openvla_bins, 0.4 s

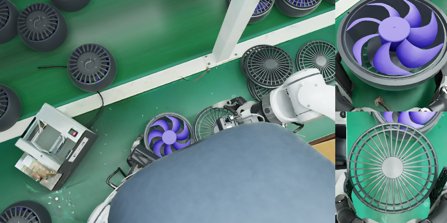R 140 46 934, -65 33 68, -33 -93 14, 117. L -14 99 993, 49 -72 50, 85 52 -9, 120. Camera 1024, 0 -17 -99

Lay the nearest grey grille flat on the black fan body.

91 134 128 126 129 129 226 128 128 128 128 128 128 251
